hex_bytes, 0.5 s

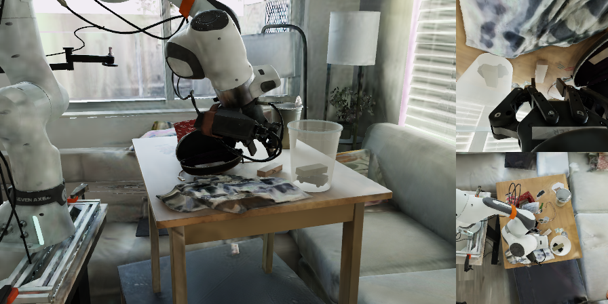R 82 271 902, 34 85 41, -80 3 60, 48. Camera 327, 0 29 96, 100 0 0

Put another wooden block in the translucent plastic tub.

89179C8C97F58107F2749
